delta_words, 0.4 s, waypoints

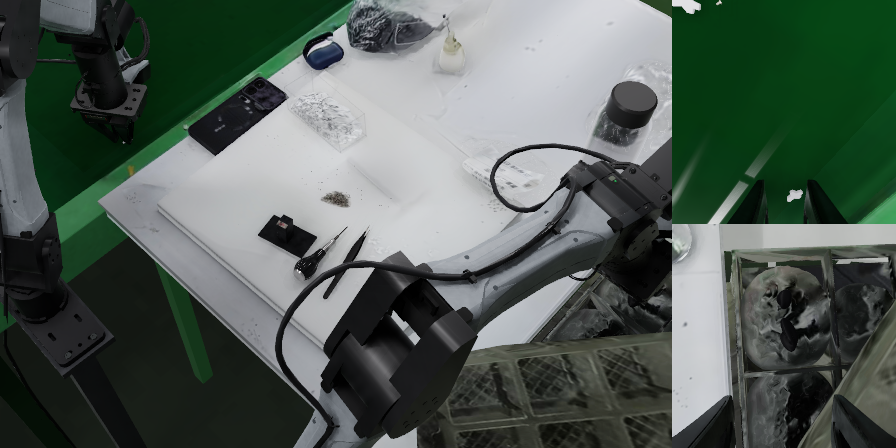R 342 798 487, 40 87 28, 67 -8 -74, 50. L -344 980 845, 0 100 -1, 98 0 -19, 20. Camera 960, 0 82 57, 100 0 0

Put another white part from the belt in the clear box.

R right 0 tipaway 0 open 1 L down 2 near 1 cw 1 close 5
